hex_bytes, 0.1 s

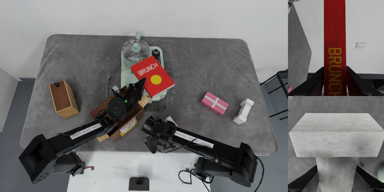R 121 840 170, 12 95 29, -60 -16 78, 41. L 25 670 348, 55 1 83, -1 -100 2, 26. Camera 941, 4 92 39, 100 -4 0

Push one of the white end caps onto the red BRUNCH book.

7AC8607B56BA80188AFFF800800800800800800FFF
